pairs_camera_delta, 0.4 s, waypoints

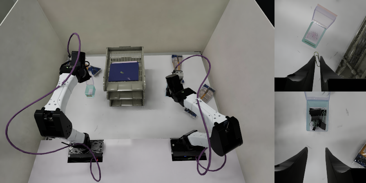R 219 -2 955, 12 -27 95, 99 12 -9, 29. L -319 -79 919, -25 -10 96, 89 -40 19, 8. Camera 968, -1 -50 -86

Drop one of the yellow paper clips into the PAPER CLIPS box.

R: position x=+0 y=+0 z=+0 rotation rx=+0.0 ry=+0.0 rz=-0.1 grip=-1 | L: position x=-25 y=+40 z=+97 rotation rx=-8.6 ry=+2.9 rz=-0.9 grip=-4
